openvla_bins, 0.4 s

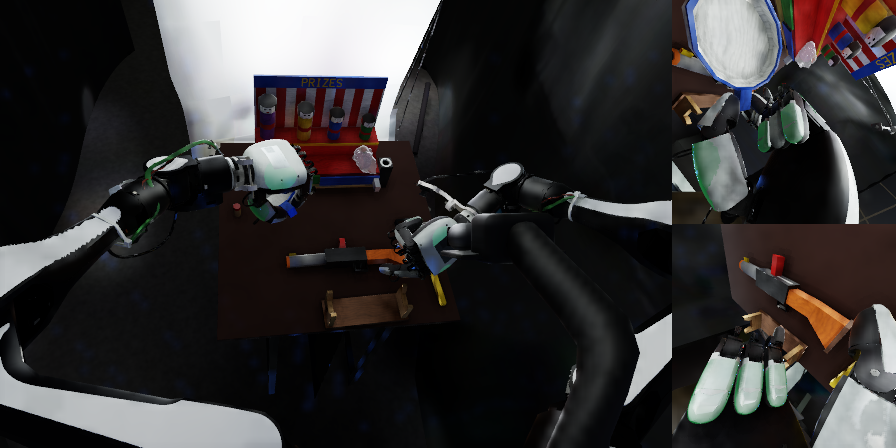R 127 47 879, -20 50 85, 62 -60 50, 88, tips 40 130 71, 44 14 78, 21 76 6, 35 73 -11, 48 72 -25. L -85 -26 811, 38 73 57, 78 -59 23, 15, tips 32 -90 71, 31 -49 73, 20 -73 13, 36 -71 1, 49 -73 -16. Camera 800, 13 -54 -83

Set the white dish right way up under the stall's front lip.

128 127 128 128 128 128 255 128 128 128 128 128 128 128 128 128 128 128 128 128 128 128 124 152 177 174 102 208 0 128 128 128 128 128 128 128 128 128 128 128 128 128 128 128
